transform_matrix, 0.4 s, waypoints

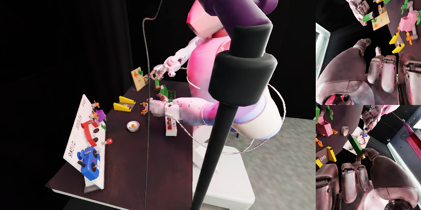R 380 -81 214, 2 93 -38, -94 15 32, 13, tips -47 -78 196, -45 -100 196, -28 -75 101, -8 -76 93, 11 -84 84. L 357 119 180, 24 -96 -15, 83 28 -48, 27, tips -48 77 195, -46 112 194, -28 79 96, -7 80 91, 13 87 82. Camera 236 816 597, 12 -82 -55, -99 -15 0
right matrix: -0.352 -0.936 0.023 0.380 -0.347 0.153 0.925 -0.081 -0.869 0.318 -0.378 0.214; gripper: 0.013; thumb: -0.047 -0.078 0.196; index: -0.045 -0.100 0.196; middle: -0.028 -0.075 0.101; ring: -0.008 -0.076 0.093; little: 0.011 -0.084 0.084
left matrix: -0.505 0.830 0.237 0.357 0.010 0.281 -0.960 0.119 -0.863 -0.483 -0.150 0.180; gripper: 0.027; thumb: -0.048 0.077 0.195; index: -0.046 0.112 0.194; middle: -0.028 0.079 0.096; ring: -0.007 0.080 0.091; little: 0.013 0.087 0.082

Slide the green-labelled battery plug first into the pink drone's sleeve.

right matrix: -0.558 -0.821 0.123 0.426 -0.088 0.206 0.975 -0.071 -0.825 0.533 -0.187 0.215; gripper: 0.006; index: -0.045 -0.099 0.196; middle: -0.028 -0.074 0.101
left matrix: -0.625 0.709 0.327 0.402 -0.309 0.160 -0.937 0.071 -0.717 -0.687 0.119 0.181; gripper: 0.030
